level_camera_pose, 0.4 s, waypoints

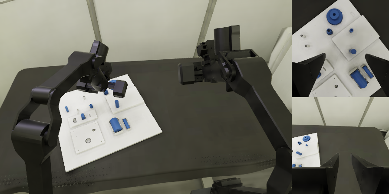R 178 436 499, -11 65 75, 99 0 15, 24. L -159 598 552, 10 93 34, 97 -2 -24, 86. Camera 707, 0 75 66, 100 0 0
R545609375489565575599500515024 L460649388510593534597498476086

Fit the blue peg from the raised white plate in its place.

L469655388509595529596499472086
